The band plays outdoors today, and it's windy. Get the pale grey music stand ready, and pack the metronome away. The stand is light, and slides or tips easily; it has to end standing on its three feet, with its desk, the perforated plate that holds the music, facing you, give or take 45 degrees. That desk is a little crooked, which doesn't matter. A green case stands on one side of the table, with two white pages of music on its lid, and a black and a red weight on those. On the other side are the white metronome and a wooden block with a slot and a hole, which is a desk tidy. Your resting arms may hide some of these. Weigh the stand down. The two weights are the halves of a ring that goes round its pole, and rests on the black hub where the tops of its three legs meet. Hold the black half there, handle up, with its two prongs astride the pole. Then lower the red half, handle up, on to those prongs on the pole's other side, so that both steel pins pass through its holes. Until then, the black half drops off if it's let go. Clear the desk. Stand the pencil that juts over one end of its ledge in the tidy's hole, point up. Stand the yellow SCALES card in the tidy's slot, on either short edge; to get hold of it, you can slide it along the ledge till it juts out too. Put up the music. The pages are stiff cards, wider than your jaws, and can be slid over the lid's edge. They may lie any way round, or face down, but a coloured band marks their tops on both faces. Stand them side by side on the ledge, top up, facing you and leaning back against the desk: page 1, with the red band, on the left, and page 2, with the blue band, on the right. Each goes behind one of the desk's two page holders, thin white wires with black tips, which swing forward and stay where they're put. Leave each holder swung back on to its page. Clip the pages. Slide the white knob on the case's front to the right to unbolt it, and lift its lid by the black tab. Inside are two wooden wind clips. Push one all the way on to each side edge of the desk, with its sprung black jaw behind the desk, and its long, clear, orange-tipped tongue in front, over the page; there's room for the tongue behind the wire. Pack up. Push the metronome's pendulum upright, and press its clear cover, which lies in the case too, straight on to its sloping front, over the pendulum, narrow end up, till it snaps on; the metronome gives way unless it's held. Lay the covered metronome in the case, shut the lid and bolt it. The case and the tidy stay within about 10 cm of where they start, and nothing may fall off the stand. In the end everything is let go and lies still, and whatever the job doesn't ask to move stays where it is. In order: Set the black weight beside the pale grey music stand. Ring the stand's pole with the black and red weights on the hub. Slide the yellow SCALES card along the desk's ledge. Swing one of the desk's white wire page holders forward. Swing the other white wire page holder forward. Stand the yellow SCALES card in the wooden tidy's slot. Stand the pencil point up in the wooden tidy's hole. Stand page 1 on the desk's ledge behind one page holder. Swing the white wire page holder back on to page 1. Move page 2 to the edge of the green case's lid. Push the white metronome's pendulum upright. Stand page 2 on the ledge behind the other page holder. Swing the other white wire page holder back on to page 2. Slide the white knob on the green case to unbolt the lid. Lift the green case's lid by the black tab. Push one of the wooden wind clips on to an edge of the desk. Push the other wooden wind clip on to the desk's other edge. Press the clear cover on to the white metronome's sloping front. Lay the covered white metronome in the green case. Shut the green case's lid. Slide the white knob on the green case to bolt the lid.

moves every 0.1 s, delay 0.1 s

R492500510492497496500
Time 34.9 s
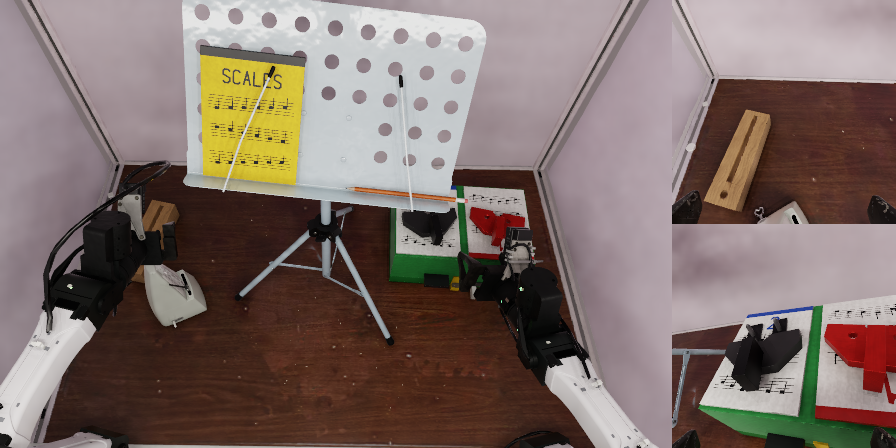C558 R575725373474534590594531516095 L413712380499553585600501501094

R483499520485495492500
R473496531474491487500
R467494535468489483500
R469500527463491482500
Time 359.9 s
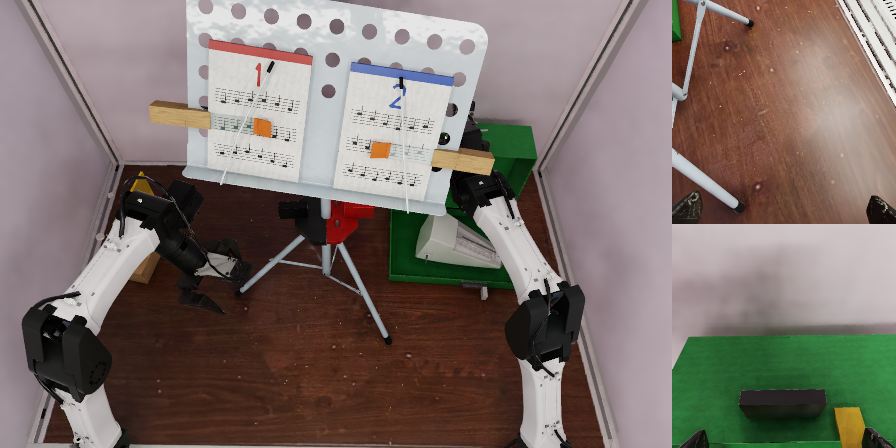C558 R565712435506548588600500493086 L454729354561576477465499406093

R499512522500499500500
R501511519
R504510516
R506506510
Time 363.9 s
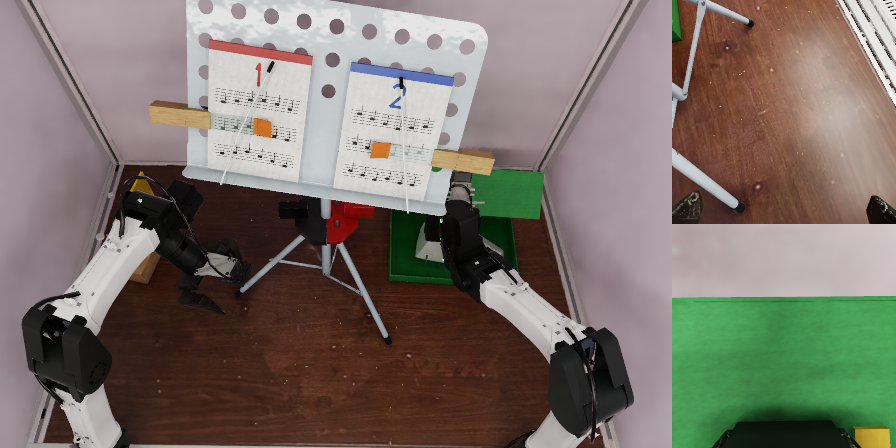C558 R562728402506542591600500493056 L454729354561576477465499406093

R498558453
R499560459498499499500
R499561463
R500556470497499499500
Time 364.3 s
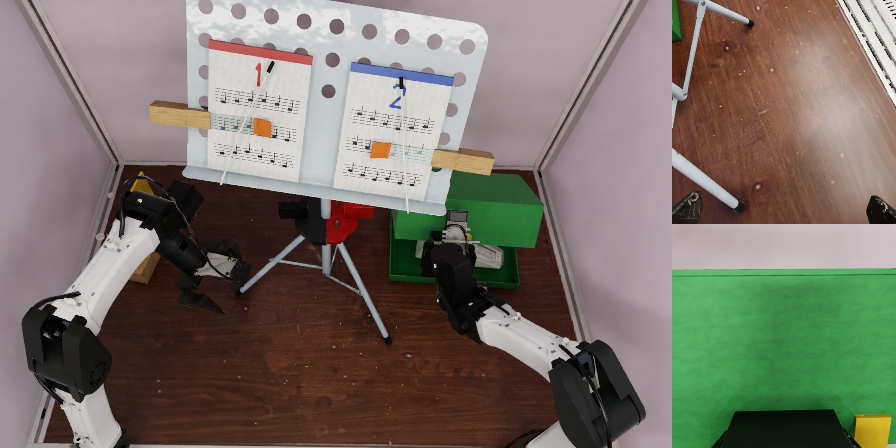C558 R561743388507539592600500492056 L454729354561576477465499406093

R501551476497499499500
R500547481
R501546483497499499500
R501548484496499499500
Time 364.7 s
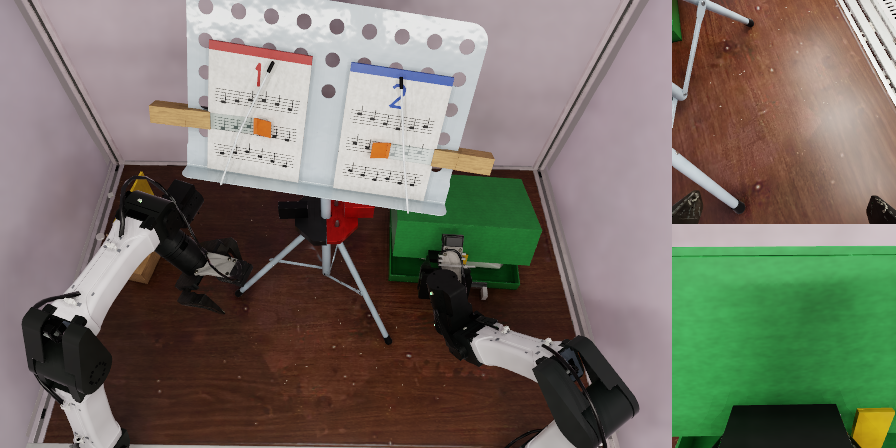C558 R561752383507538592600500492056 L454729354561576477465499406093

R502549486496499499500
R502546488496499499500
R502541491
R502531494
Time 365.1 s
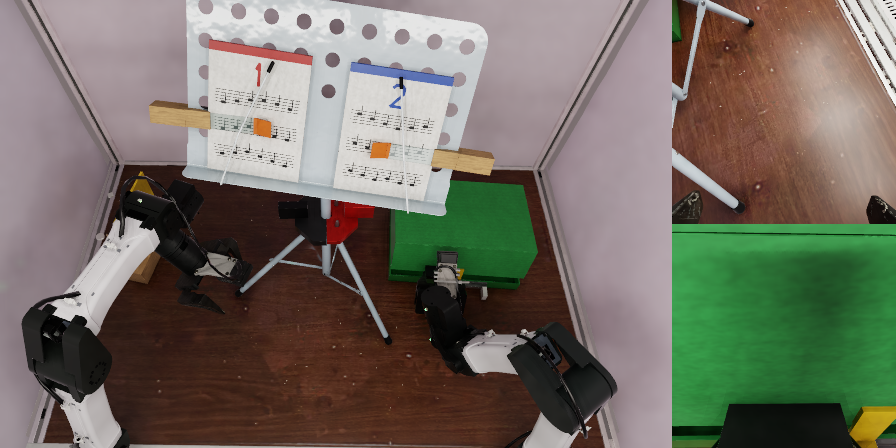C558 R561764380507540591600499493056 L454729354561576477465499406093

R503523497
R503514498
R503508498
R502504498
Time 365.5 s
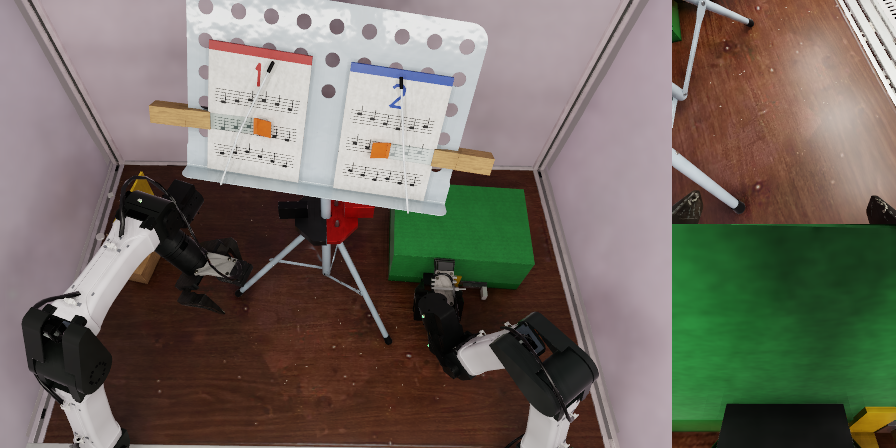C558 R561770380507541591600498493056 L454729354561576477465499406093

R501504498
R501504498
R502504498
R502504498
R502504498
R501504498
R502504498
R502504498
R502504498
R502504498
R502504498
R501504498
R501504497
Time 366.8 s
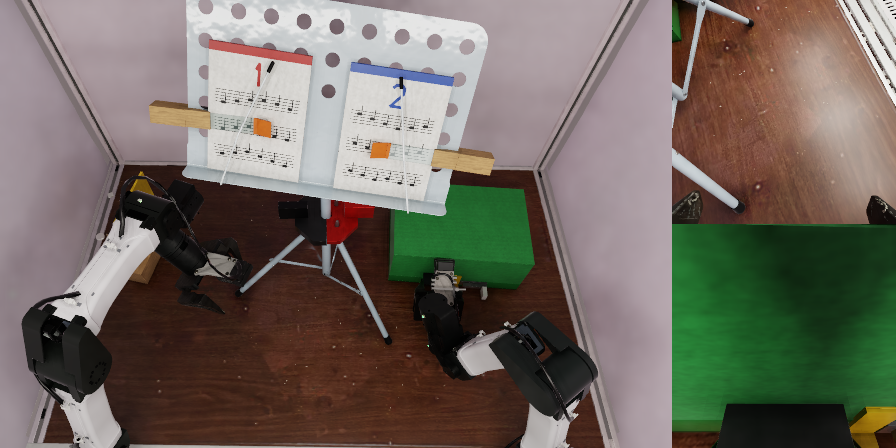C558 R561770380507541591600498493056 L454729354561576477465500406093

R501504497
R501504497
R501504497
R501504498
R501504498
R501504498
